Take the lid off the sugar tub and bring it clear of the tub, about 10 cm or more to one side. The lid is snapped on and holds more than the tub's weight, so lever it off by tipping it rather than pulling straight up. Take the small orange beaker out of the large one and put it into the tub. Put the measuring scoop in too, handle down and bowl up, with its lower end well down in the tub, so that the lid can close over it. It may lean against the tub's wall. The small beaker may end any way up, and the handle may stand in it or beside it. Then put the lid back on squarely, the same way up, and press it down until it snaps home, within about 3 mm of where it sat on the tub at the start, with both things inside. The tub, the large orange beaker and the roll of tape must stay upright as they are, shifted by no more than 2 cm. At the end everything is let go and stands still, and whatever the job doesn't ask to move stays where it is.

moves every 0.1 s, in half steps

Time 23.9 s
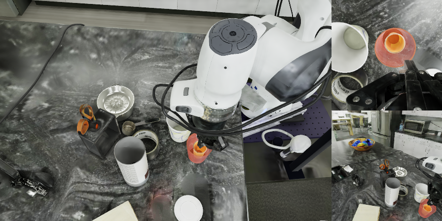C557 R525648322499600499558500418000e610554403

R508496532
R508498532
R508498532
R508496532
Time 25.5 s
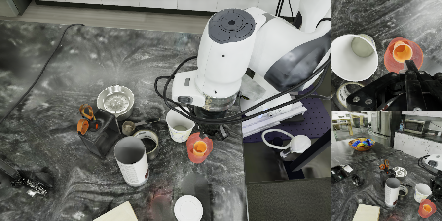C557 R526648328501600500559499419000e614554406

hold
hold
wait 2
R498520499
R498542499
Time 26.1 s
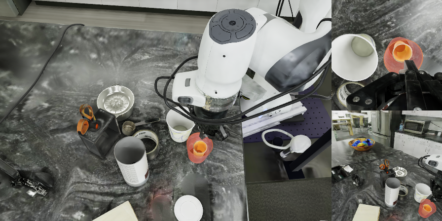C557 R526648327501600500559500419000e614554405

R498564499
R497578498
R495580496
R494562495
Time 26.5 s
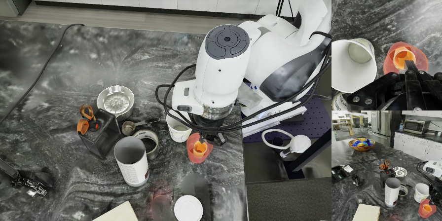C557 R527656328502600501559500419000e612554404

R494552495
R492544494
R492542494496502505500
R494542495
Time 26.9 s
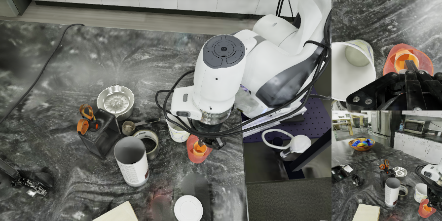C557 R527660328502600501559500419000e610554403

R494538495
R496536495
R496534495
R495536494
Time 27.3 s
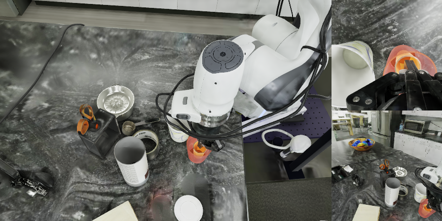C557 R527663328502600501559500419000e609553402

R495530494
R494526495
R495522496
R495518496
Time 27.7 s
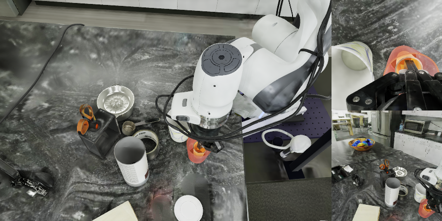C557 R526665328502600501559500419000e609553401

R496518495
R496518495
R496518495498502503518
R498516496498502503518
R498510496499502502515
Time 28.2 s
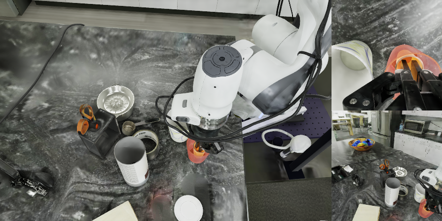C557 R526666328501600500559500419010e608553401

R500506497499500502508
R503508500500500500508
R503508500500500500508
R504508501501500498507
R504508501501500498507
R504508501501500498507
R504508501501500498507
R504508501501500498507
R504508501501500498507
R504508501501500498507
R504508501501500498507
R504508501501500498507
R504508501501500498507
R504508501501500498507
R504508501501500498507
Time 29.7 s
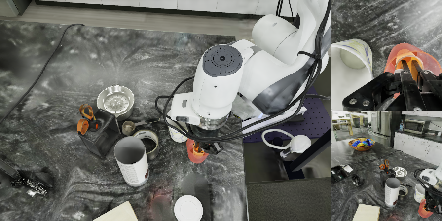C557 R525666327500600500559500419011e608553401

R504510501501500498490
R504510501501500498490
R504510501501500498490
R503508500
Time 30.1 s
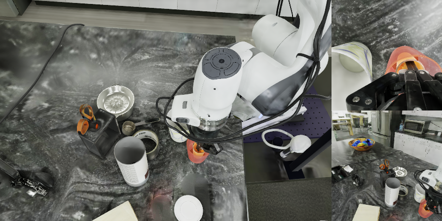C557 R526668328501600500558500419001e608553401

R498498496
R496492495
R500500500
hold
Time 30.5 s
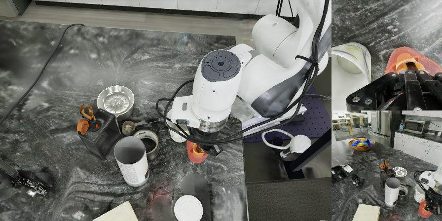C557 R526669328501600500558499419001e607553400

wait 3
R500498503
R499494502
R499494502500500500517
R499494502500500500517
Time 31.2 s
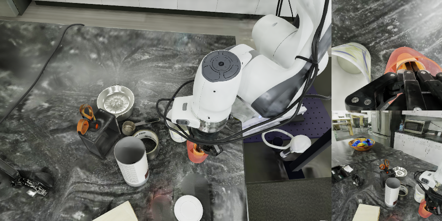C557 R526669328501600500558499419006e607553400

R499494502500500500514
R500494503501500498510
R500494503501500498510
R500494503501500498510
R500494503501500498510
R500494503501500498510
R500494503501500498510
R500496503501500498510
R502496501501500498510
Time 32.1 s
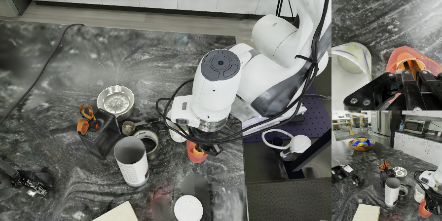C557 R526669328501600500558499419008e607553401

R500496500501500498510
R500498500500500500510
R500498500500500500510
R500500500500500500510
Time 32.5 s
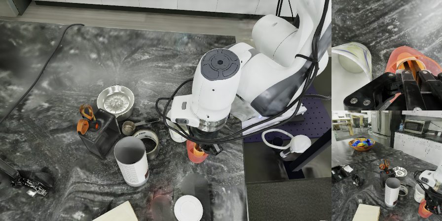C557 R526668328502600500558499419008e607553401

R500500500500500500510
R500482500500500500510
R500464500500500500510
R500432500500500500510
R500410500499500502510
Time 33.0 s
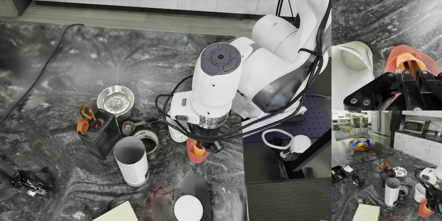C557 R526663328502600501558499419008e609553402

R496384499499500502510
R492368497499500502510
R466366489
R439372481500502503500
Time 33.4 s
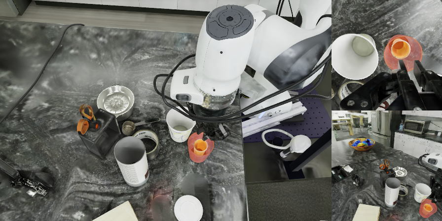C557 R525643327501600499558499418018e613554405

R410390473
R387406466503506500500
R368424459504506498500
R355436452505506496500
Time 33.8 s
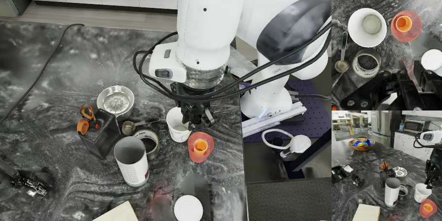C557 R513626324499600498556499417018e607553402

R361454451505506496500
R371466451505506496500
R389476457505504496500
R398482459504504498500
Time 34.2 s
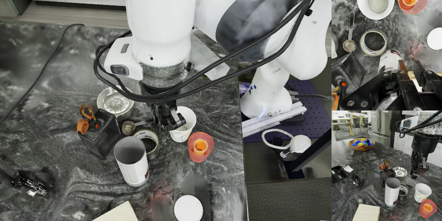C557 R497619319499600499554499416018e593553394

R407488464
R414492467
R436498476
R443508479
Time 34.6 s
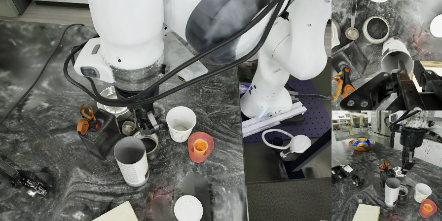C557 R488616315500600499553500415018e584554389

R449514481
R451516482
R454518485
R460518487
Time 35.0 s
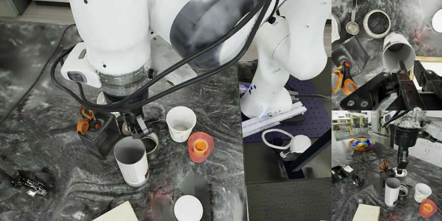C557 R484617314500600500553500415018e580555387

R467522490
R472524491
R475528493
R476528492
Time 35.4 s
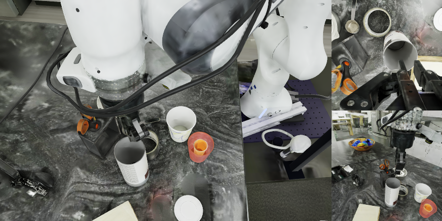C557 R482619313501600500553500415018e578556386

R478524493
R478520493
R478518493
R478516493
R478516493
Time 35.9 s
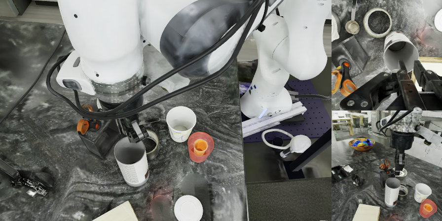C557 R482620313501600501553500415018e577556386

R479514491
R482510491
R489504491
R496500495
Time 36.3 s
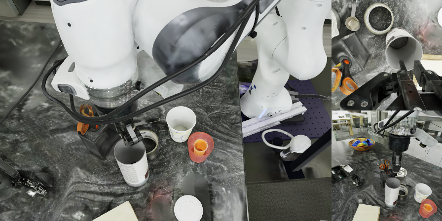C557 R479622313500600501553500415018e575557385

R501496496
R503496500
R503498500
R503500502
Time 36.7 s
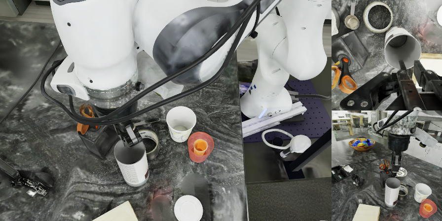C557 R479621312500600500553500415018e575557385

R503500502
R503500502
R503500502
R503500502
R503500502
R503500502
R503500502
R503500502
R503500502
R503500502
R503500502
R503500502
R520510507501508498482
R536518515501514498482
R560532521500526500485
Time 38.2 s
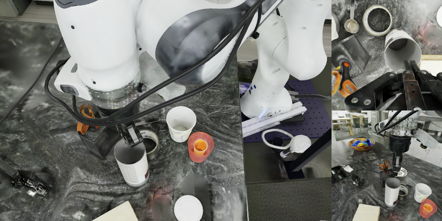C557 R481623313501600501549501413003e577556386

R576540526499534502495
R565532520497528500500
R571534522497532500500
R577538521494538501500
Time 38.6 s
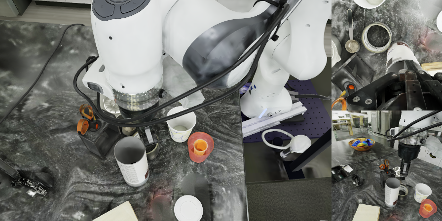C557 R490628317501600503534503406000e584554389

R583544521494546501500
R589546523493550500500
R590546524493550500500
R590544524492552501500
